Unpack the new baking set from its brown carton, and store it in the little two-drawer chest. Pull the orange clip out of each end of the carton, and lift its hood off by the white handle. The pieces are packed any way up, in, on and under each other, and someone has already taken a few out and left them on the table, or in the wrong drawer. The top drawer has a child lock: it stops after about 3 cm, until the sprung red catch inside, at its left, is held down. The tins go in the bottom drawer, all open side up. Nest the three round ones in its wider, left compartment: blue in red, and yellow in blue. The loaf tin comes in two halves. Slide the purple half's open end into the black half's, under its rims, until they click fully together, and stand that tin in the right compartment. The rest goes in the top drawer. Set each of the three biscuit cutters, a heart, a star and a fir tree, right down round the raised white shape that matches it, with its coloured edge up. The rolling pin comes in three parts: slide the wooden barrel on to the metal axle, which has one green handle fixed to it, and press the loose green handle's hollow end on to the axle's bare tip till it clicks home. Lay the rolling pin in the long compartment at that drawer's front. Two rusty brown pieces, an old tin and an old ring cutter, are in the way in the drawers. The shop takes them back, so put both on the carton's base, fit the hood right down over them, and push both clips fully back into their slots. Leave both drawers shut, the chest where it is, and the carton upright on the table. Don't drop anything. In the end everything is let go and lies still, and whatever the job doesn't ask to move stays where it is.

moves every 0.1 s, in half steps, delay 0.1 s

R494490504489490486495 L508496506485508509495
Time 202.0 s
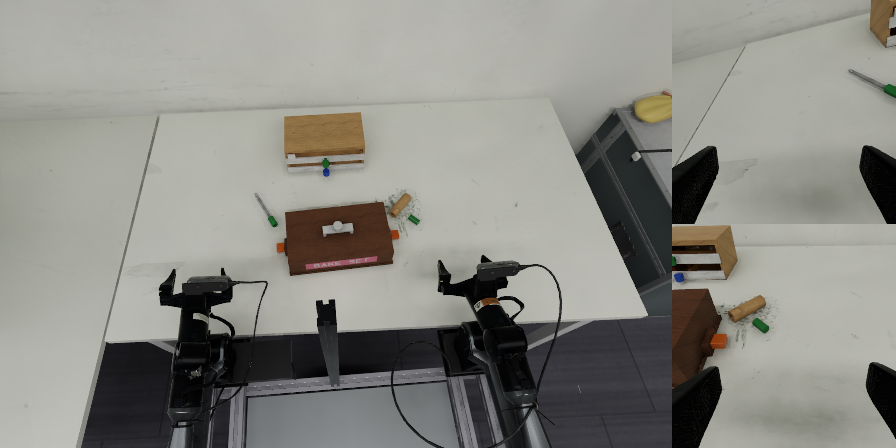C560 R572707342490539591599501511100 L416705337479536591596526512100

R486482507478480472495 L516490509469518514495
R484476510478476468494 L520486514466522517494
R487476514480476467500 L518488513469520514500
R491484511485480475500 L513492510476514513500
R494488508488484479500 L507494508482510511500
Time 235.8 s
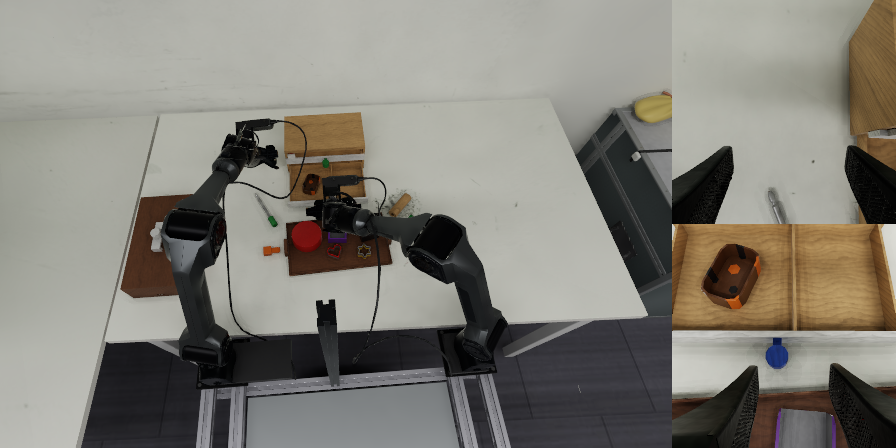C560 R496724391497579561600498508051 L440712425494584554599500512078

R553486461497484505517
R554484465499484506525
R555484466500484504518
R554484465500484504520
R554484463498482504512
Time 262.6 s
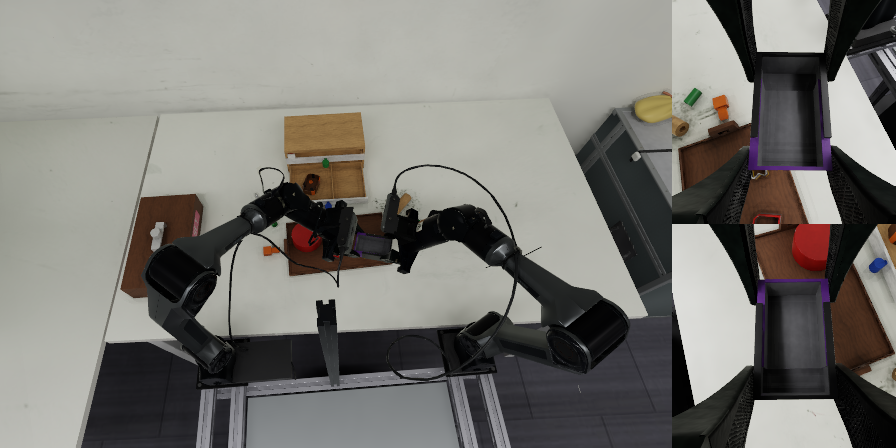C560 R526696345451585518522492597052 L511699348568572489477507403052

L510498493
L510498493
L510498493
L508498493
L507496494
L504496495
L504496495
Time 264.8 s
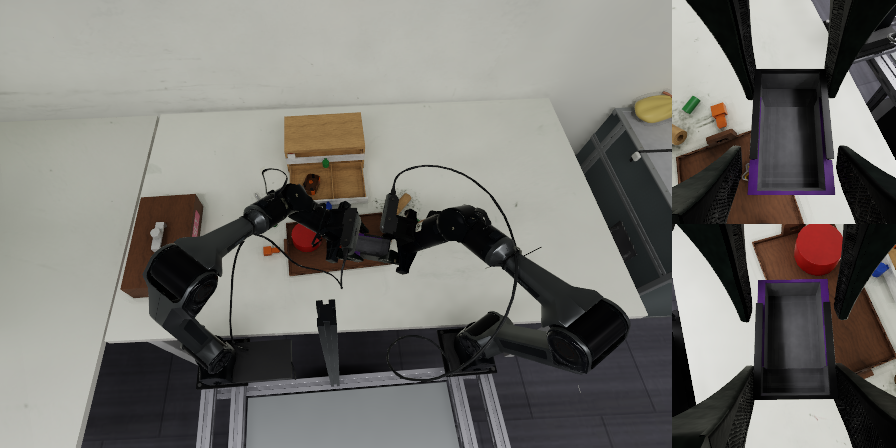C560 R525696344449584517522493597052 L514698347569571489477507403066

R507502503 L483506508
R505502503 L484506506
R505504503 L487506505
R504504502 L476490504
R503502499 L465476504
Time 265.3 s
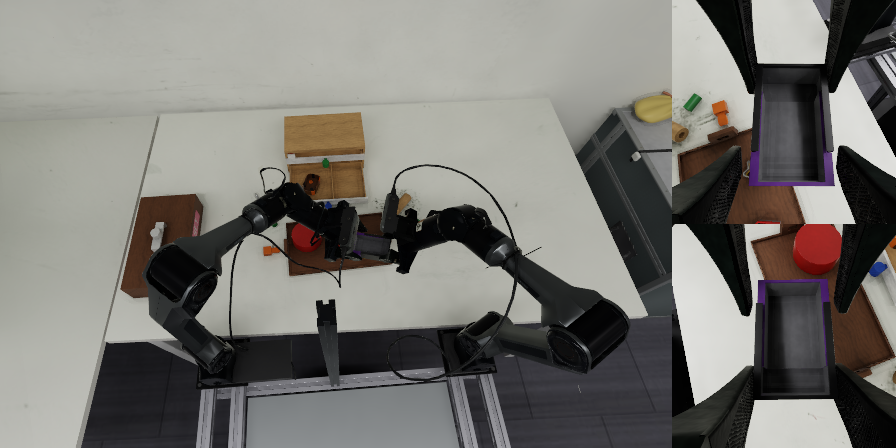C560 R525696344450585518522492597052 L512698348569571489477507403066

L451456506
L444440507
R493512530499516502490 L445462534499480502500
R484524559498532504490 L447492557497460503500
R478530580499542506490 L454516571494450504500
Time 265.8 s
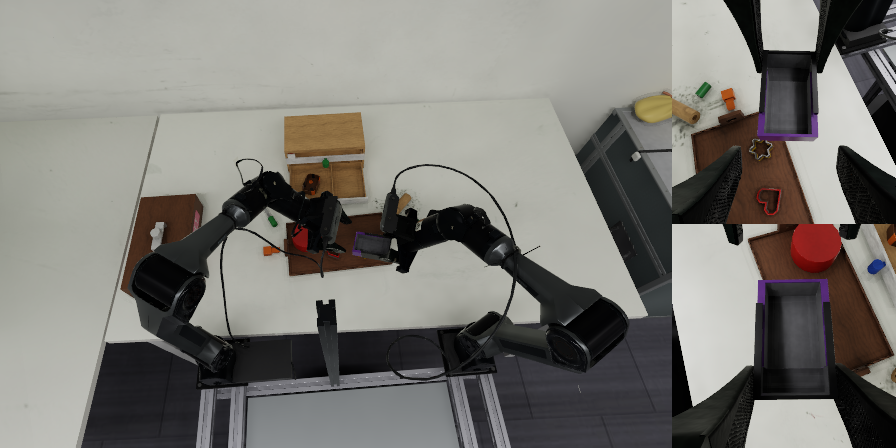C560 R525697346451585519525493597052 L503691351569572491481506402066

R475528583501544507490 L458526573494448504500
R474524580503542508490 L458526571496450505506
R475522579503542508490 L458526571496450505506
R475522579504542506490 L458528573495450506506
R475522579504542506490 L458530573493450506500
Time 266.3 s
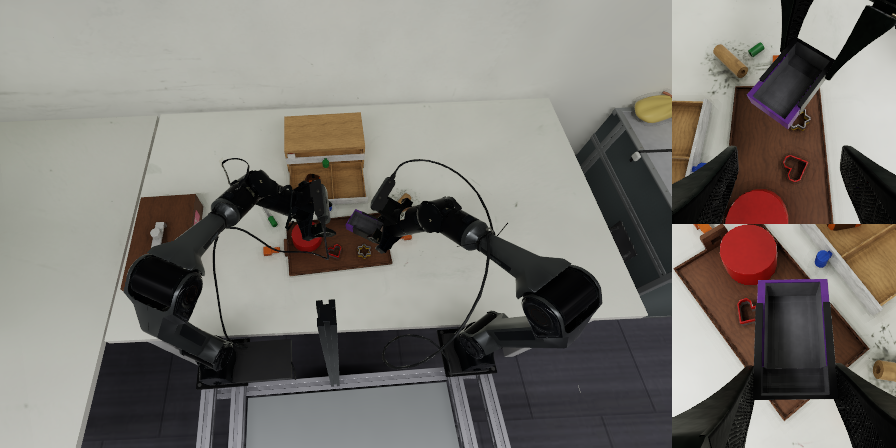C560 R521704362457584533553494585052 L494695365567574511513502401072

R474522576504540506490 L458534573493450506500
R474522576503540508490 L456534572493450506500
R474522576503540508490 L456534572493450506500
R473522578505540509490 L455534574493448506500
R472522575505540509490 L455532574494448504506
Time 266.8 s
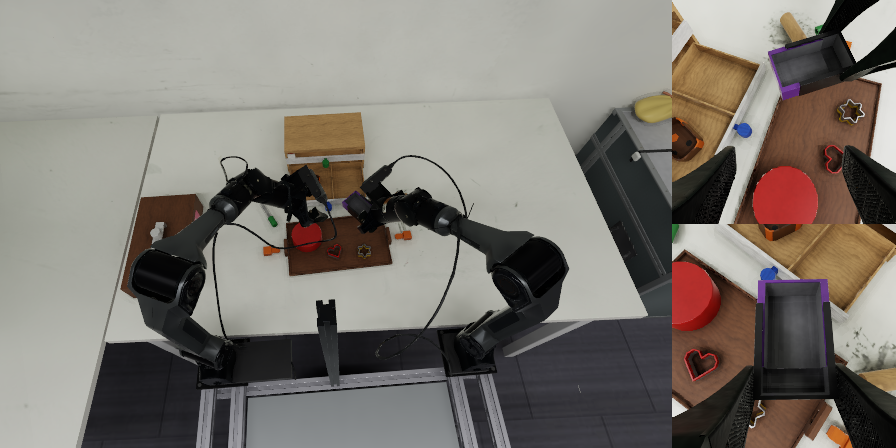C560 R517711380468583546577495563052 L486701379556578528547498412074

R472522575505540509490 L455526578497448503506
R470520574503540508490 L457522579498450504505
R470520574503540508490 L457520579498450504500
R473522573503538508490 L457520579498450504500
R476526571502540505490 L457518579498450504500
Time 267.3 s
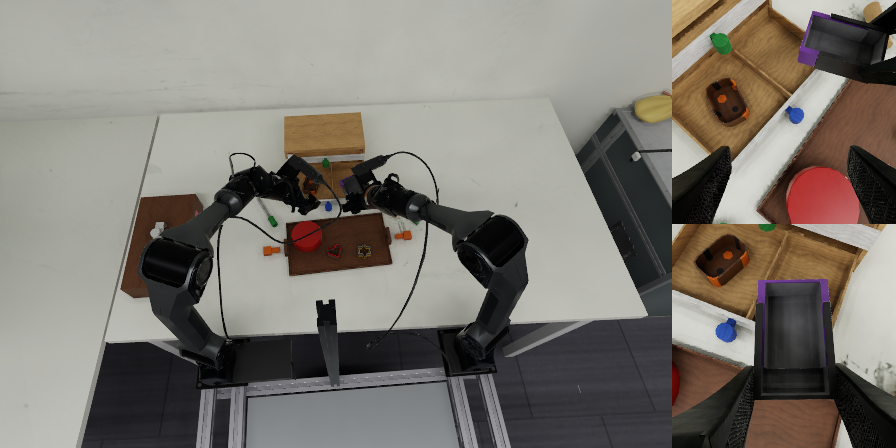C560 R512715394478581555591497541052 L478707391543581540571497429081

R479528570500540504490 L456518581498450504500
R480526568500542504490 L456518581499450502500
R481528564500538504490 L455516578501450503500
R483532560501536503490 L457516579501450503500
R488524536500524500490 L455518583500448504500
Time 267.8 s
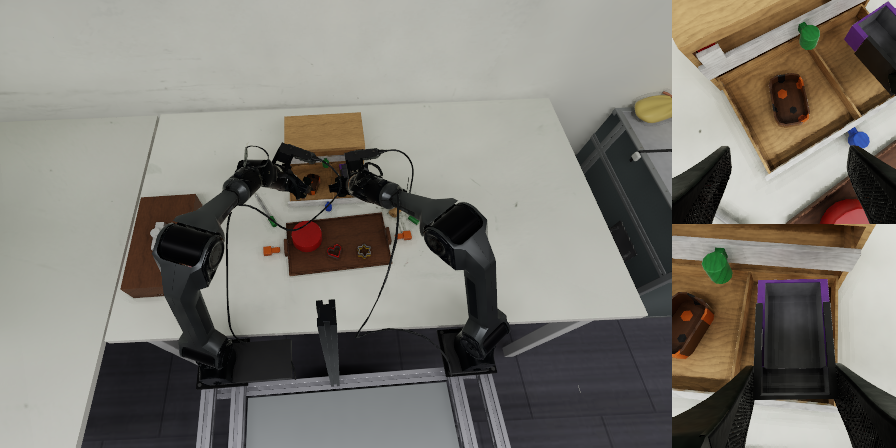C560 R508722411493580560599500512052 L469713407524584548592497460081

R494512513500512500490 L451520587498444504500
L463514560499460502500
R497496497 L479506532500478500500
R497496497 L494498513502494501500
R497496497 L500494509
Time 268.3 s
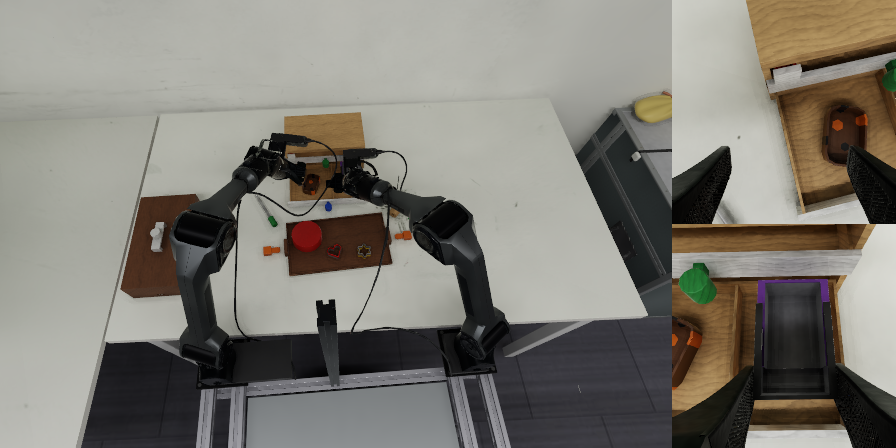C560 R508725414496580560600500506052 L463716417510586551598499482081

R497496497 L500496509
R499498497 L500496509
L501496507
L502496505
L502498505
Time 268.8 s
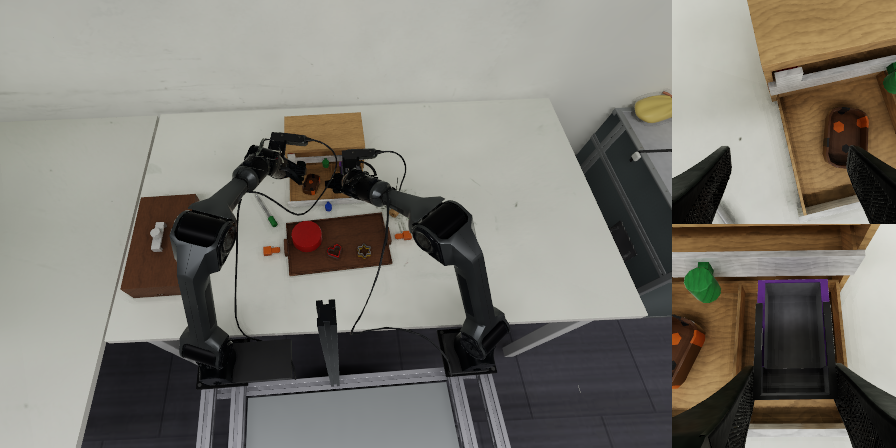C560 R507724413496580560600500507052 L462716417509586551598500483081

L503498503
hold
hold
hold
hold
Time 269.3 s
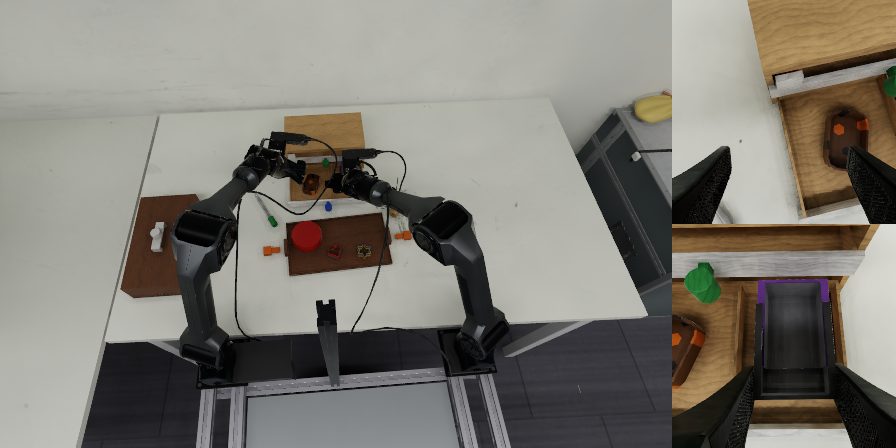C560 R507724413496580560600500506052 L462716418509585552599499483081

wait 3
R499512497498500499490
R499520497
R499526497496500498490
R497524497
R496528498
R496528498
R496530498
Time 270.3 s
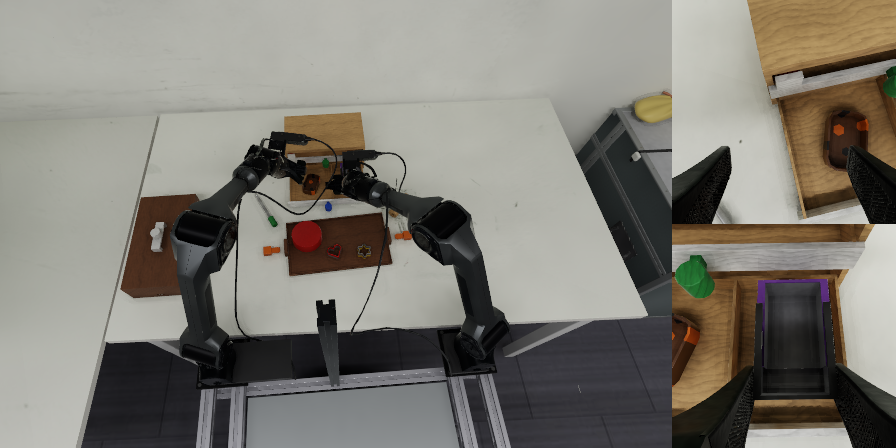C560 R508726413497580560600499505052 L462716418509585552599499483081

R494532499
R491530500
R491522500
R492516498
R494512499
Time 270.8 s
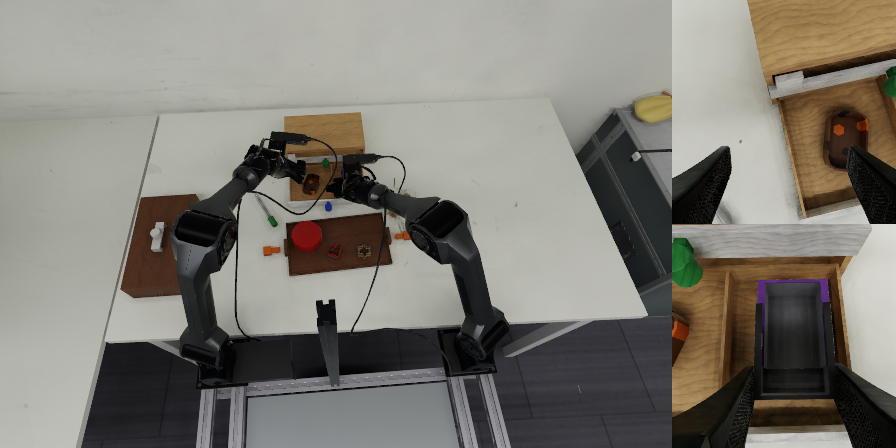C560 R508729413498580559600499505052 L462716418509585552599499483081

R494512499
R491512500
R491512500
R494510499
R496506500
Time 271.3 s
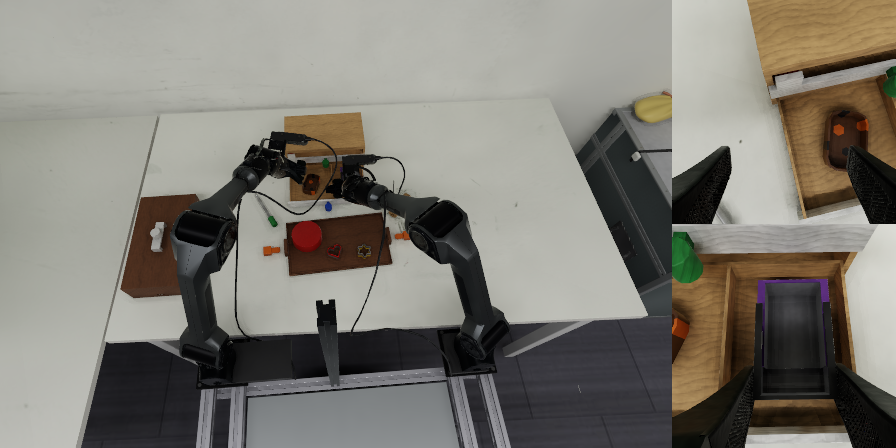C560 R507731413497581559600499506052 L462716418509585552599499483081

hold
hold
hold
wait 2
R500498500500500500514
R500498500499500502513
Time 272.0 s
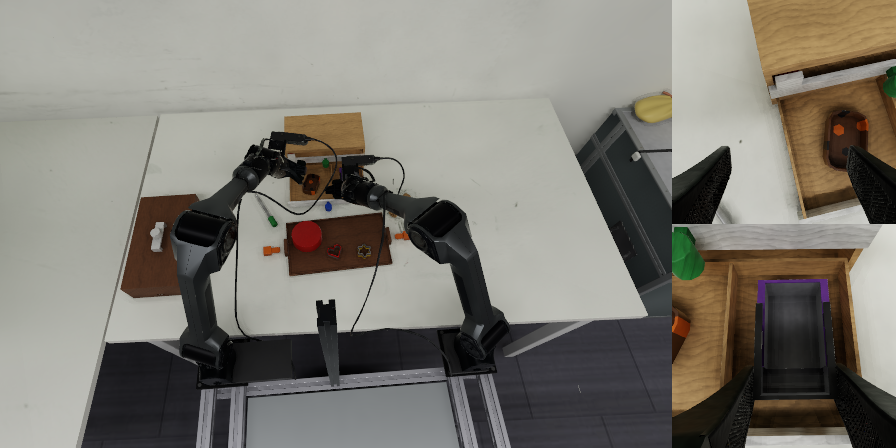C560 R507731413497581559600499506053 L462716418509585552599499483081

R500500500499500502508
hold
hold
hold
hold
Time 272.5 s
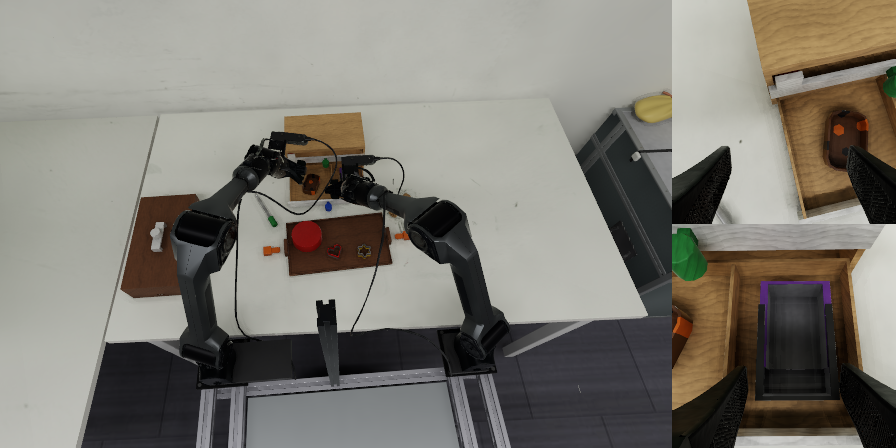C560 R507731413496581559600500506063 L462716418509585552599499483081

hold
R501478483 L520510494501504498510
R504458467 L542520486501508498510
R520446456501496498500 L558530480500512500512
R533446452501490498500 L564538472497514501508
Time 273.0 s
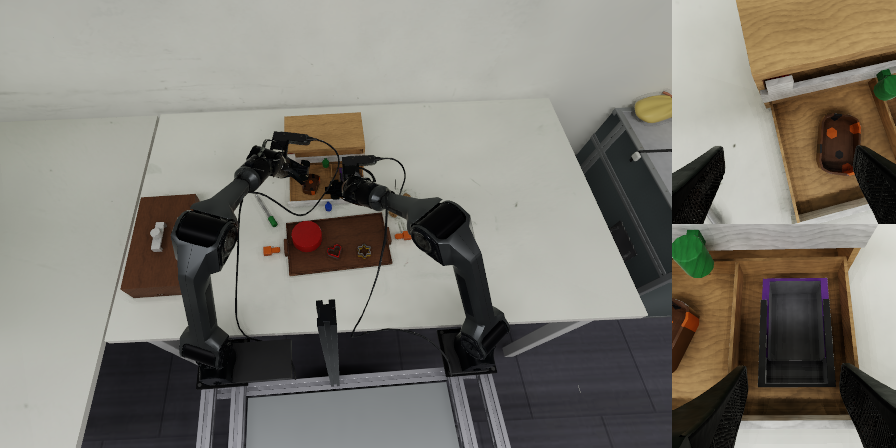C560 R507726409494580559600502508063 L467716418512584553598499480094

R555460453503484497507 L564542470497516503506
R571472456503478499507 L563544469497516501500
R575478462504474500508 L541534477497510501500
R577476467506472501505 L521526483496506500500
R573474466506472501507 L505518489
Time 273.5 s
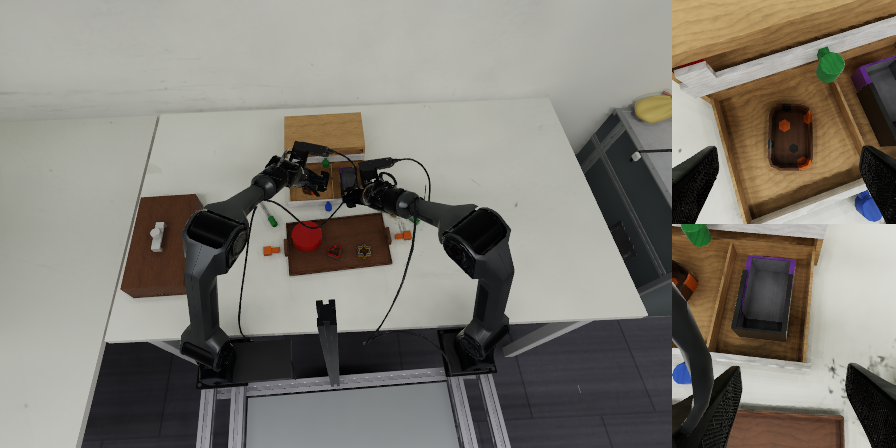C560 R520720399486580558597500523073 L478721414516584552596499472099

R573474466506472501505 L500514491
R562478471505478503505 L499514493
R549482479505482503500 L499514493
R541484482505486503500 L499512493
R539484483504486500500 L499510493
